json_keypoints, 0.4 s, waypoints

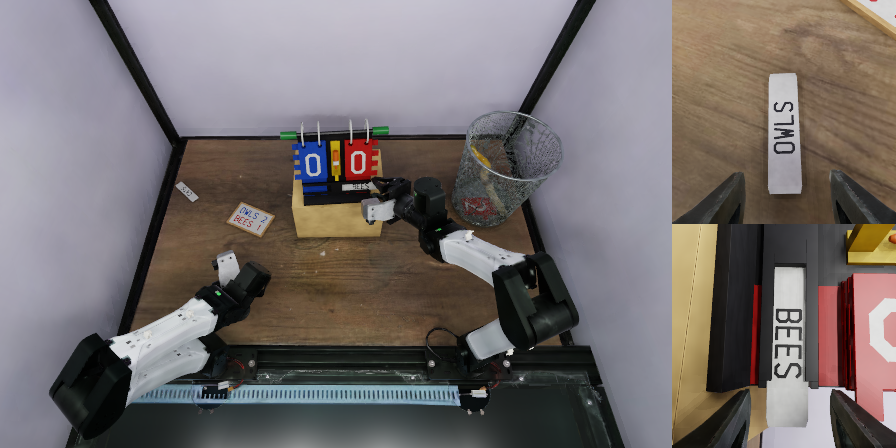R 395 -90 198, 74 60 -30, 35 3 94, 42. L 205 283 48, 63 29 -72, 40 -91 -2, 44. Camera -172 3 959, 52 1 -86, 0 -100 -1
{"right": {"points": [305.6, -161.6, 233.9, 383.9, -90.9, 168.6, 405.9, -88.9, 227.0]}, "left": {"points": [128.6, 248.3, 133.6, 217.6, 254.4, 47.2, 191.9, 312.5, 48.2]}}

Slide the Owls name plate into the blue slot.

{"right": {"points": [306.4, -163.5, 233.7, 386.7, -95.8, 167.8, 408.7, -93.9, 226.2]}, "left": {"points": [128.6, 248.3, 133.5, 217.6, 254.3, 47.1, 191.6, 313.0, 48.2]}}
